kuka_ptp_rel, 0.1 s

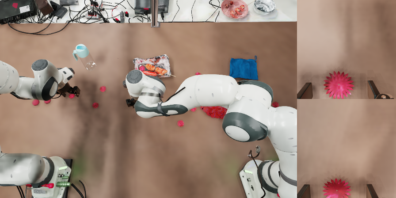R joints 46 53 15 -82 -17 132 48, 375 87 10, 0 -1 -100, 31 -95 0, 76. L joints 2 16 -4 -149 7 166 -9, 429 507 12, 0 0 -100, 2 -100 0, 76. Camera -2 4 1070, 36 3 -93, 2 -100 -2

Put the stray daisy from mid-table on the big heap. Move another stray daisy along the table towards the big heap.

R: PTP_REL {A1 0.00, A2 -0.04, A3 0.01, A4 -0.07, A5 0.00, A6 0.03, A7 0.02}
R: GRIP(76.0)
L: PTP_REL {A1 0.06, A2 0.01, A3 -0.06, A4 -0.03, A5 0.09, A6 0.03, A7 -0.11}
